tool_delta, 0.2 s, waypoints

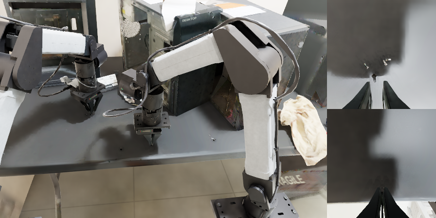R -3 523 505, 1 100 -1, 99 -1 15, 4. L -223 525 648, 0 100 -1, 54 1 84, 16. Camera 553, 4 62 79, 100 -7 0

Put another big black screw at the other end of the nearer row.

R500500500500500500496 L501499500501501500499
